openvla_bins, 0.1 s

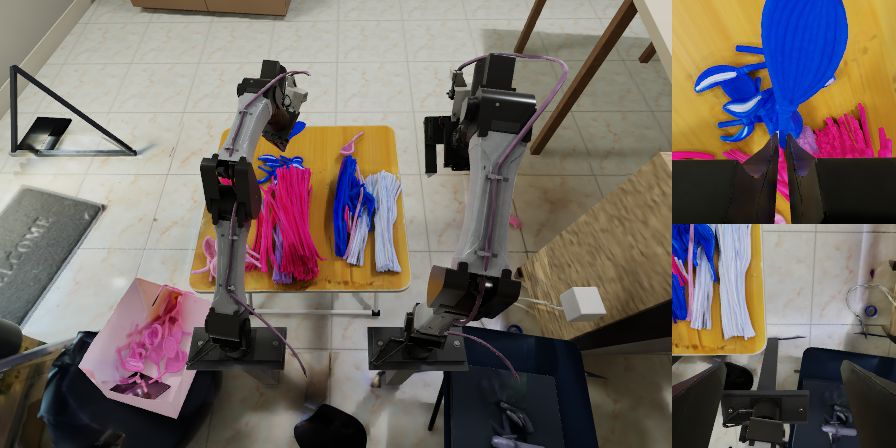R 230 -108 735, 2 1 100, 100 -2 -2, 87. L -148 -220 1042, 15 14 98, 91 38 -19, 5. Camera 914, -2 -50 -87

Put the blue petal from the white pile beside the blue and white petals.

128 128 128 128 128 128 255 120 127 131 127 125 114 6
